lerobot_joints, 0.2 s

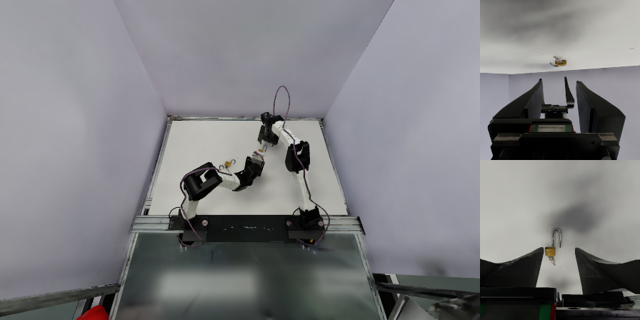R joints 20 144 133 -65 12 36, 495 -139 58, 31 -10 -94, -30 -95 0, 69. L joints -59 112 53 33 -36 -14, 329 -56 71, 88 -32 -35, 35 94 4, 50. Camera -198 40 992, 52 0 -86, 0 -100 1
{"right_j1.pos": 20.1, "right_j2.pos": 144.2, "right_j3.pos": 133.4, "right_j4.pos": -64.9, "right_j5.pos": 12.0, "right_j6.pos": 35.8, "right_grip.pos": 82, "left_j1.pos": -58.7, "left_j2.pos": 112.0, "left_j3.pos": 53.4, "left_j4.pos": 32.6, "left_j5.pos": -36.1, "left_j6.pos": -14.0, "left_grip.pos": 59}

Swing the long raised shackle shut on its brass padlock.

{"right_j1.pos": 20.1, "right_j2.pos": 144.2, "right_j3.pos": 133.4, "right_j4.pos": -64.9, "right_j5.pos": 12.0, "right_j6.pos": 35.9, "right_grip.pos": 81, "left_j1.pos": -59.3, "left_j2.pos": 112.5, "left_j3.pos": 54.8, "left_j4.pos": 34.1, "left_j5.pos": -37.1, "left_j6.pos": -14.6, "left_grip.pos": 59}
